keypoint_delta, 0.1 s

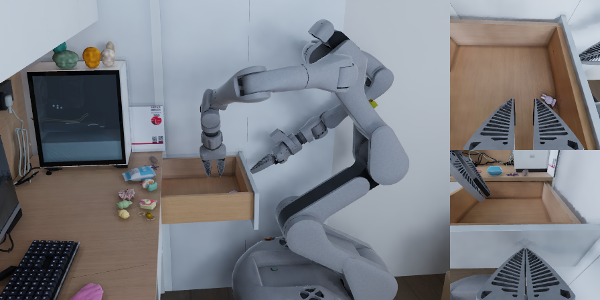R 126 822 1988, -81 57 -8, -10 1 100, 0. L -42 772 1839, 4 89 45, 100 -7 6, 37. Camera 768, 0 34 94, 100 0 0

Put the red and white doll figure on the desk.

R500500500 L541527478524493500515500509
